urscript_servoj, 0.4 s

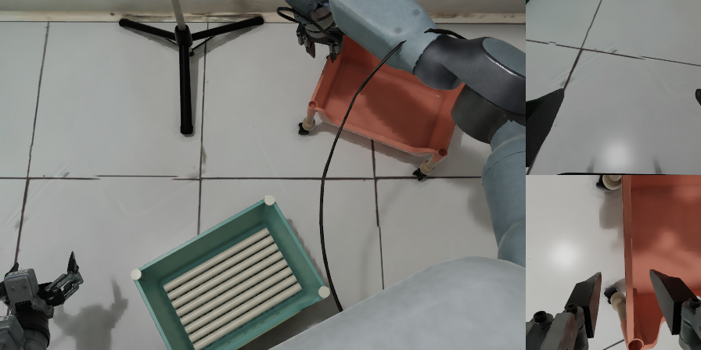R joints -8 61 -28 51 138 -26 84, 571 -335 191, -6 -17 -98, -73 -66 16, 43. L joints 94 -64 -46 -107 -17 25 22, 416 339 221, 78 -19 -60, -25 -97 -1, 101. Camera 116 35 1197, 26 -13 -96, -44 -90 0
servoj([-0.1423, 1.0620, -0.4933, 0.8870, 2.4035, -0.4460, 1.4684]) # right
rq_move(148) # right
servoj([1.6373, -1.1191, -0.7975, -1.8674, -0.2921, 0.4302, 0.3800]) # left
rq_move(0) # left

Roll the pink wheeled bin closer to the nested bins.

servoj([-0.1469, 1.0580, -0.4986, 0.8784, 2.4003, -0.4413, 1.4541]) # right
rq_move(174) # right
